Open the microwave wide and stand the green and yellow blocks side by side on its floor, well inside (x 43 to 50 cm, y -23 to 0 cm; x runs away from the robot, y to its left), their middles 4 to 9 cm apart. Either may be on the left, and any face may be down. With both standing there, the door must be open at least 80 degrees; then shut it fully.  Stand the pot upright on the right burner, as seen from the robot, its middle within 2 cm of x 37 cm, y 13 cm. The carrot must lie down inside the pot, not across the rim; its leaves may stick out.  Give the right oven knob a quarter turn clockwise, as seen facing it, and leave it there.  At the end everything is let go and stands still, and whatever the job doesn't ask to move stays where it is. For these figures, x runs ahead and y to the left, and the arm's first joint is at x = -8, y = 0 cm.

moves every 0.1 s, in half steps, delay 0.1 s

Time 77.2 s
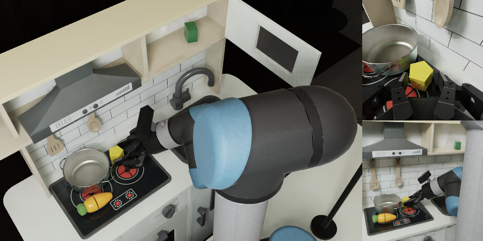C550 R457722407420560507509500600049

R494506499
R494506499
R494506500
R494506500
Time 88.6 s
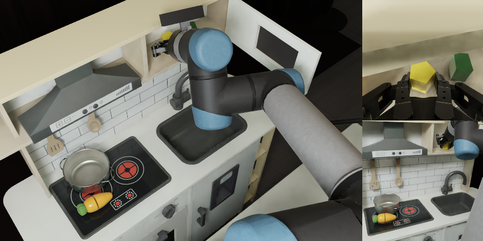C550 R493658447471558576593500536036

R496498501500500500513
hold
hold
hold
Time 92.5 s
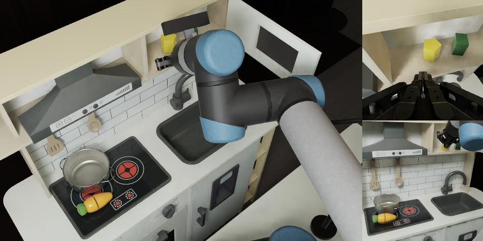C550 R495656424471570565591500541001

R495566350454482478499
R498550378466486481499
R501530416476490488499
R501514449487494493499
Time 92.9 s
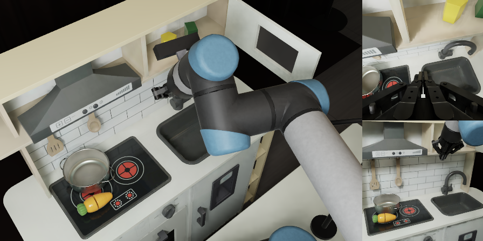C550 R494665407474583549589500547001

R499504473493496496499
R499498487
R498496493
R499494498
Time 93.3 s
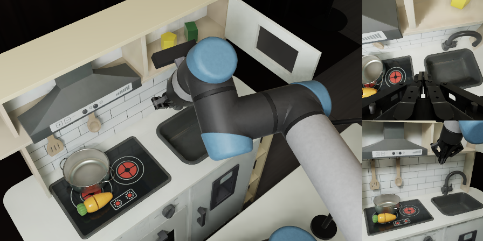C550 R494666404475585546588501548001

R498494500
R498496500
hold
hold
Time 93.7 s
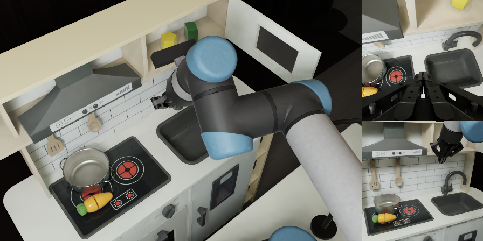C550 R494665403474585546588500548001

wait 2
R503498505
R509492513499498498499
R518482525497494495499
R533470541494490492499
R547458557492486490499
R563444570490482489499
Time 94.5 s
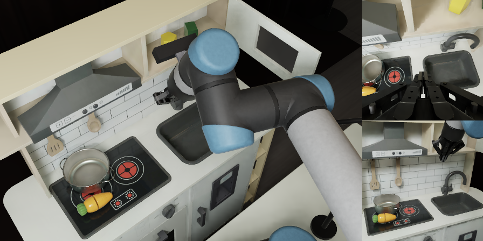C550 R497662407475586544586499551001

R579432580488478489499
R594422586486476490499
R607412589485474492499
R620404588487472495499
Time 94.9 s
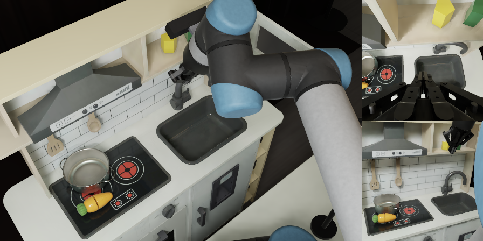C550 R506653416476589538581497559001

R631396585490472499499
R639390578493470502499
R643388571496472507499
R645388561499472510499
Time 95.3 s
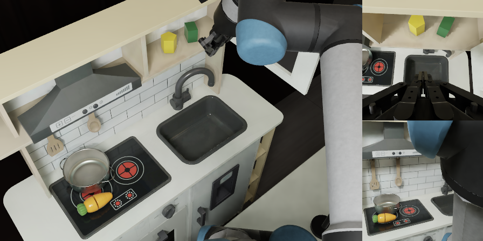C550 R521641426472591531573499568001

R643390553503476513499
R638394543507478514499
R629400535509482513499
R617410527511484513499
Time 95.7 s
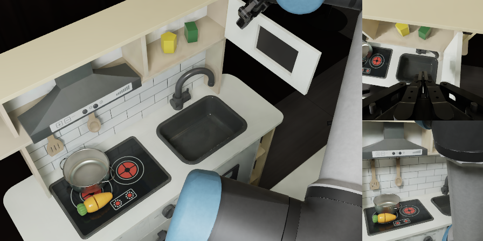C550 R538627432464589529566501576001

R602424520512488511499
R583438515510490509499
R562456509508494508499
R540472506505496505499
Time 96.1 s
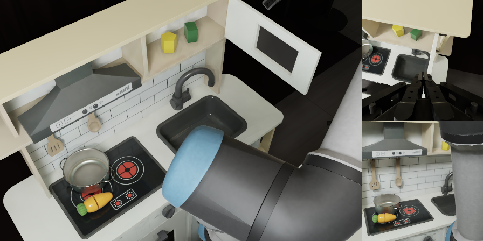C550 R549618434459586531561500579001

R524486504
R514494503
R508498502
R505500503
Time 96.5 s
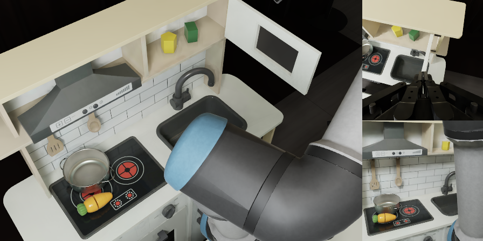C550 R552616435458585532560500580001

R503502503
R503502503
hold
hold
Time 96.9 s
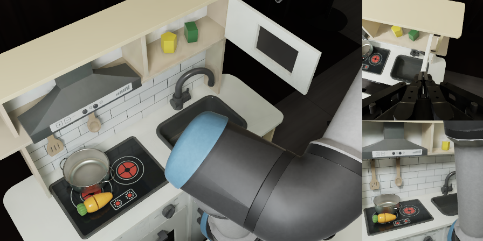C550 R552616435458585532561500580001

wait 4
R505508503
R513518507
R517528513
R517528513
R519532513
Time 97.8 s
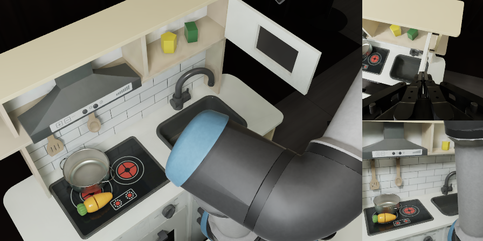C550 R554618436458585532561500579001

R521534516
R523538516
R523538516
R523542516
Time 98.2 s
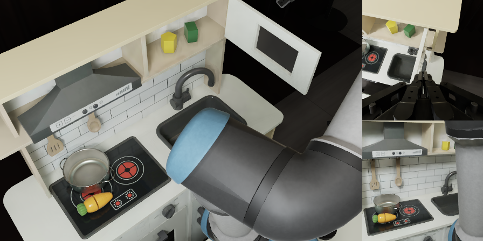C550 R556622438458585532561500580001

R521544516
R519546513
R515544512
R509544506
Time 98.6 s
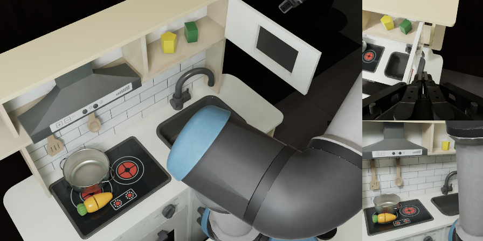C550 R558627439458585532561500580001

R502546500500502500499
R497542495
R487532486502504500499
R479524478502508500499
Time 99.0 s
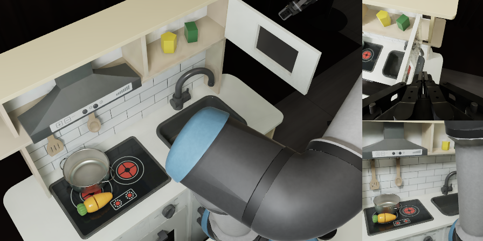C550 R559632439458585532561500579001

R479516478502508500499
R475510475501508502499
R471508474501510502499
R471506474501508502499
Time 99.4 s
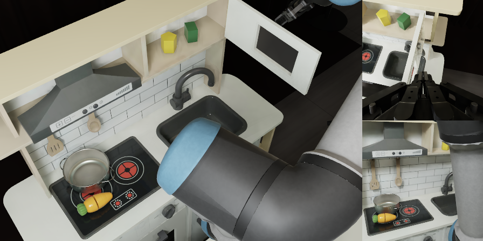C550 R556634437458584534564500577001

R468504473503510503499
R463504474503512503499
R459502473503512503499
R461502476503512503499
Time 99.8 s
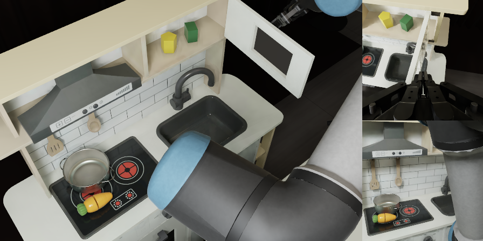C550 R553634434459583537567500574001

R458502477503512503499
R456502479503514503499
R454504478503514503499
R455504480503514503499
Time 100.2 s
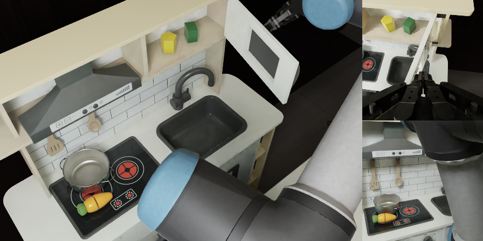C550 R548634431460582540571500570001

R453504482503514503499
R453502484503514503499
R450502485505514503499
R452502486505514503499
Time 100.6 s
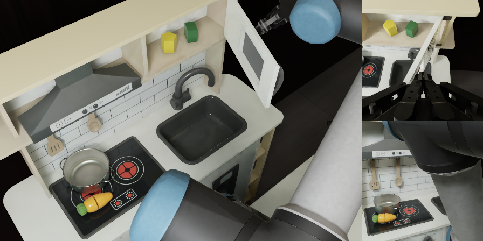C550 R543634430462581544575500566001

R452502488505514503499
R451504490505514503499
R448504493505514503499
R450504494503514503499
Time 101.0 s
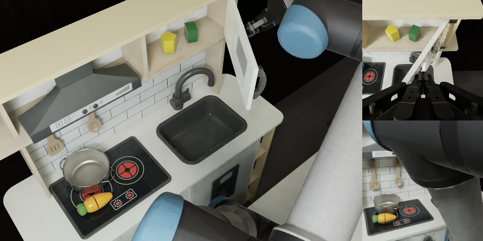C550 R537634428463580548579500561001

R452504496505514503499
R451504498505514503499
R451502500505514503499
R452502502505514503499
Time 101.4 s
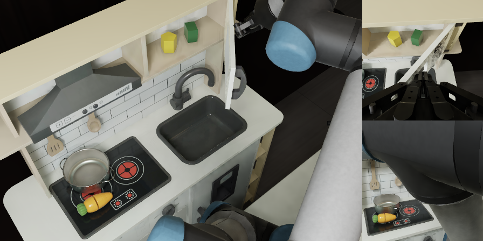C550 R532635428465578551583500556001

R451502504505514503499
R451502506505514503499
R451504508507514504499
R452504509507514504499
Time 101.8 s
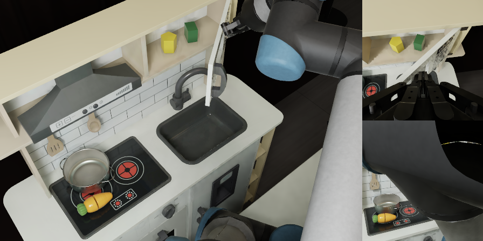C550 R526635429467577555586500551001

R453504513507514504499
R453504515507514504499
R454504517507514504499
R456504518507512504499
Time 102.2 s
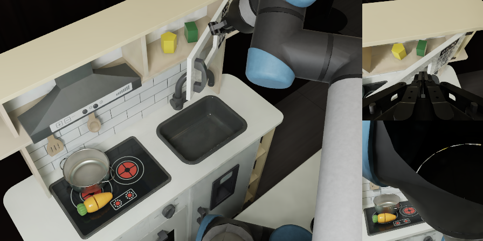C550 R521635431470574559589500546001

R466506514505510503499
R469506515505508503499
R472506514507508504499
R473506516507508504499
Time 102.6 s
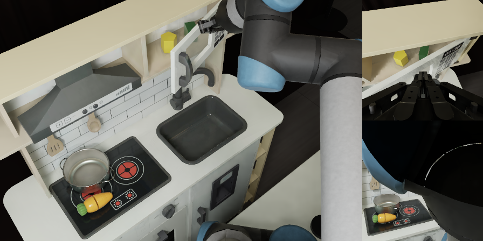C550 R517635433471572563591500542001

R473506516507508504499
R476506514507508504499
R478506513507508504499
R481506512505506503499
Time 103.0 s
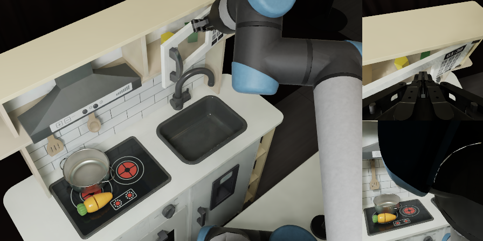C550 R514635435472570566592500539001

R483506510504506501499
R485506509504504501499
R485504509506504501499
R487504509506504501499
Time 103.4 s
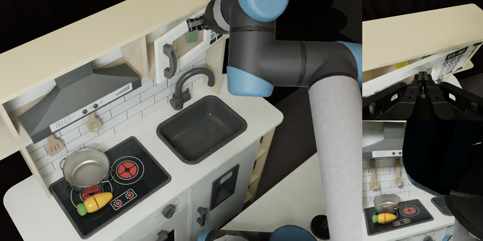C550 R512635436473568568593500537001

R487504509505504503499
R488506507505504503499
R490506508505504503499
R490506506
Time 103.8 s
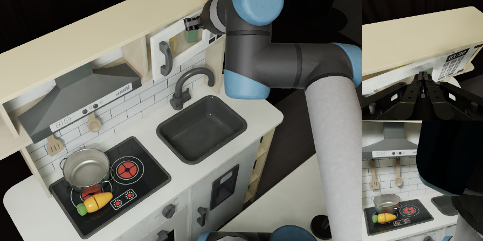C550 R511635437474566571594500535001

R490506506
R490506506504502501499
R490504506
R491504504504502501499
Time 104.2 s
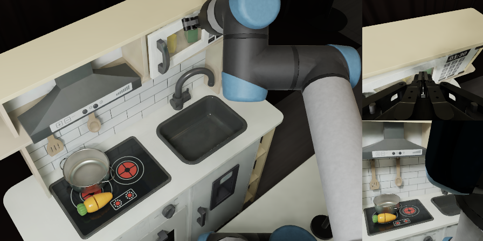C550 R510635438474564572594500534001

R493504504
R493504504504502501499
R493506504
R491506504504502501499
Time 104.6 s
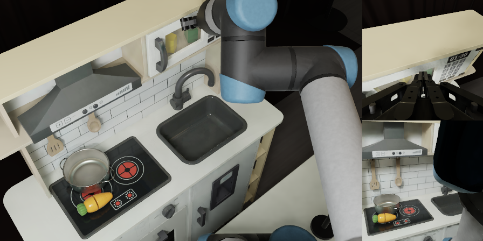C550 R510635439474563573594500533001

R491506504
R493506504503502503499
R493504502
R496504501
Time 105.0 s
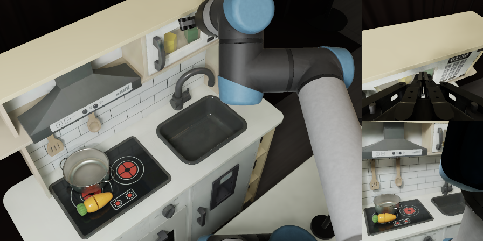C550 R509635439475562574595500532001

R496504501
R500500500
hold
R500500498
R501500496
R509500490
R504508476498502500499
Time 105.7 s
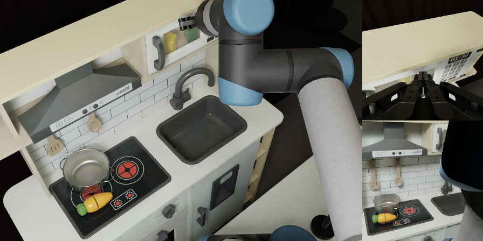C550 R509635439474562575595500532001

R490532442492510500499
R476560399486518499499
R471586354482528498499
R474600326483534496499
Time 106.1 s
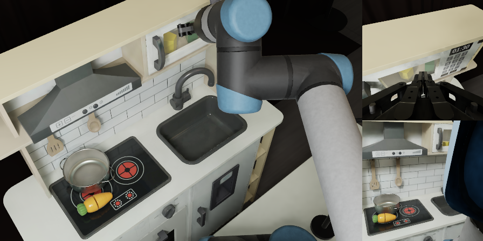C550 R508639432478564573596501528001

R484598325485534494499
R496580354491530496499
R501556397495520497499
R504534437497512497499
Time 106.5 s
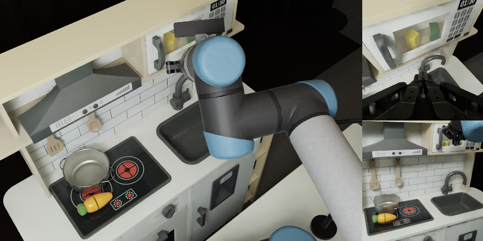C550 R506650413489569571599501514001

R503520466499506498499
R502510482
R501506490
R500504494
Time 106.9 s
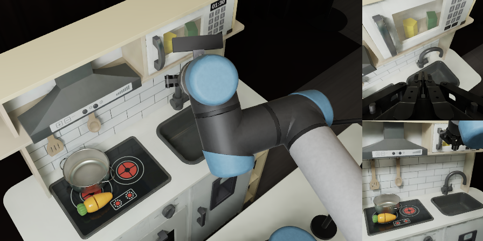C550 R506652409492570571599500512001

R499504496
hold
hold
hold
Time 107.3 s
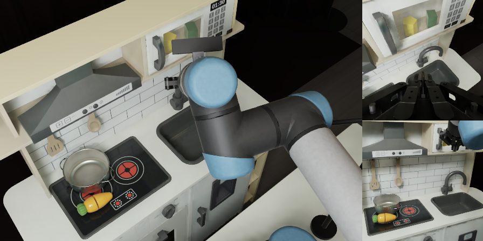C550 R506653408492570571599500512001

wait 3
R484508504500494500499
R436538509497474495499
R367582505494448490499
R290636488492418483499
R314622486493428486499
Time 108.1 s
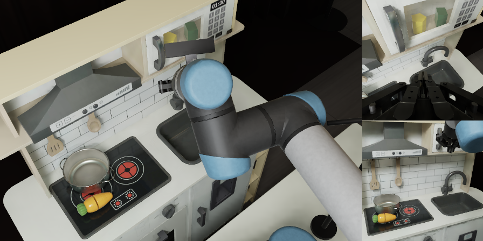C550 R496658409484571569597498524001

R272660449494408482499
R328624453495430486499
R296660409496412484499
R346624422497432489499
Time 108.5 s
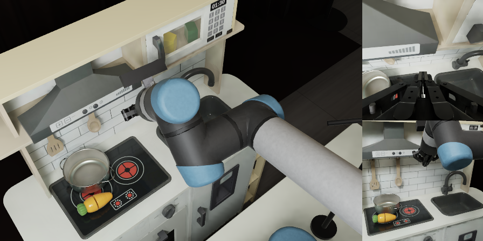C550 R472675404467574559583493556001

R322658379497416487499
R366622400499436489499
R357642365499426489499
R368642351501426490499
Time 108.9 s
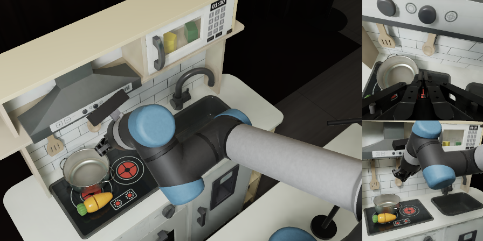C550 R453691392455576546561490578001

R391626361500434492499
R424594394500452494499
R456560431501468496499
R477534461500484498499
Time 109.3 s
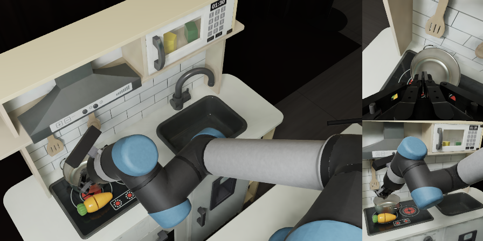C550 R440705377447578533540488591001

R490518481500492498499
R494510490
R497506495
R499504498
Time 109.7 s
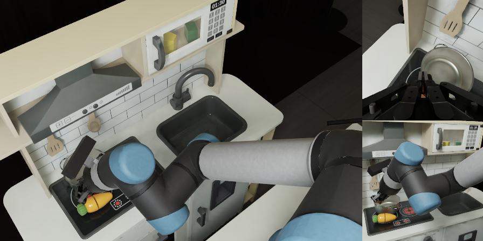C550 R439707375446578532537488592001

hold
hold
hold
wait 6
R495504505500500500514
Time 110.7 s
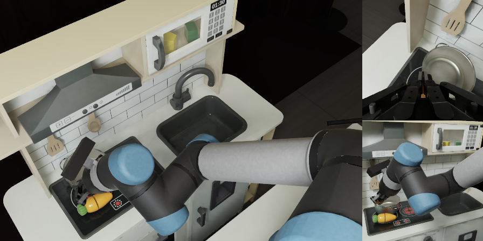C550 R439707375447578531536488592001

R490510508500500500512
R485516511500500500531
R482522514500500500531
R483520512500500500520
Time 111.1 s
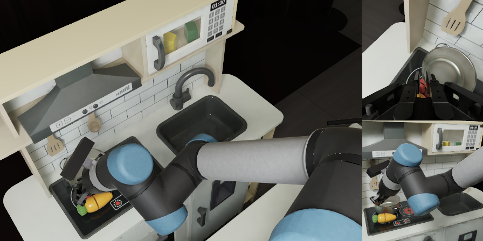C550 R438708375447579531536488592013

R483520512500500500518
R483520510500500502507
R485520509
R485518509
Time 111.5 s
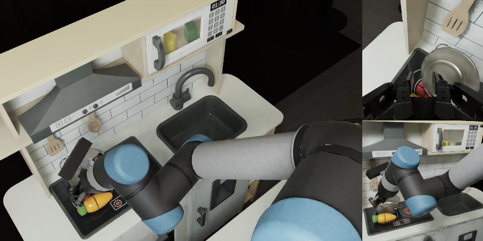C550 R436711377447579531536488592031

R486518507
R486516507
R488514505
R488512505
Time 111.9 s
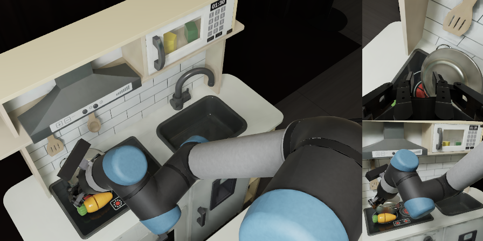C550 R435713378446578531536488592032

R491512504
R491510504
R491510504
R491510504
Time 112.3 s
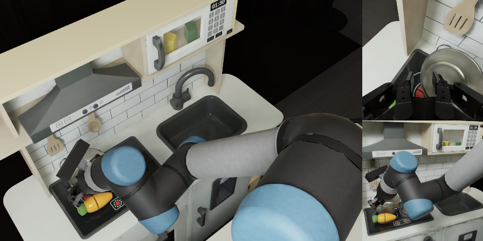C550 R434714378446578531537488592032

R491508502
R491508502
R493508502
R494508500
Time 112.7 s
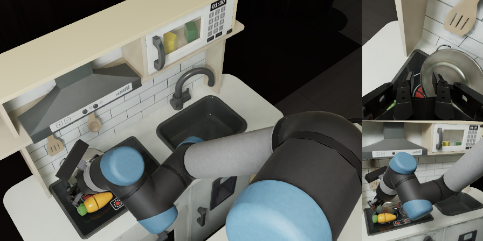C550 R433715379446578531537488592032

R494508500
R494508500
R494506500
R491506502
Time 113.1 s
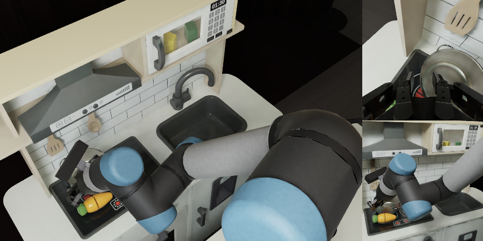C550 R433716379446578531537488592032

R491506502
R491506502
R494506500
R494506500
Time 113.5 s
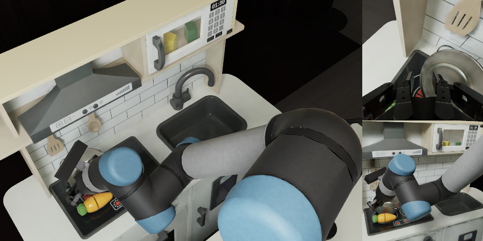C550 R432717379446578531537488592032

R496504499
R496502499
hold
hold
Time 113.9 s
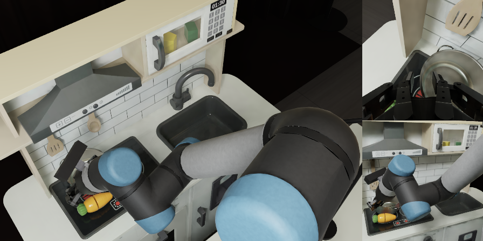C550 R432717380446578531537488592032

R499500498500500500468
R498500500500500500468
R500500500500500500468
hold
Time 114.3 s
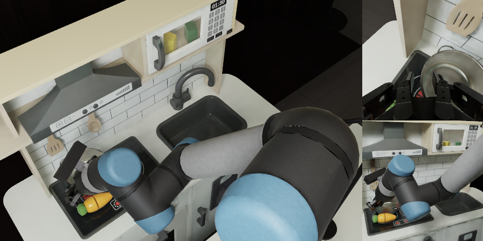C550 R431717379446578531536488592019

R500500500500500500480
R500500500500500500493
R500502500500500500493
R500502500500500500493
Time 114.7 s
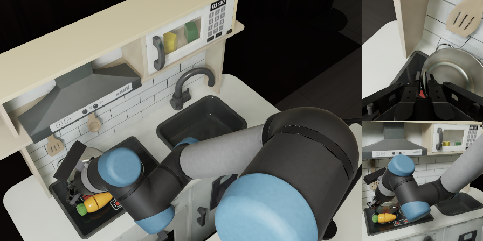C550 R431717380446578531537488592007

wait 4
R508494500
R514484501
R526482502
R536482505
R540484506
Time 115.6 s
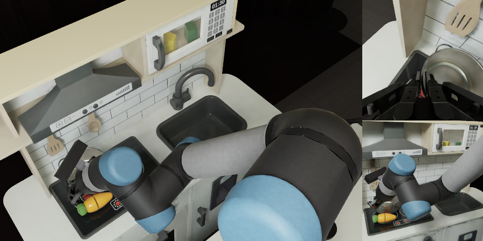C550 R433716380446578531536488592007

R546488507
R548492508
R549494510
R543496509
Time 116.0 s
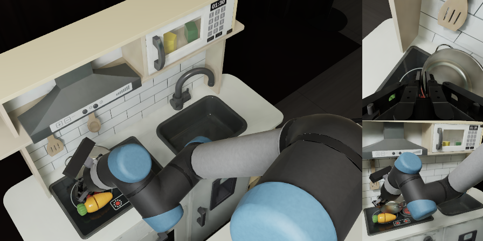C550 R438715380446578531536488592007

R545496509
R545496509
R548496508
R544496507
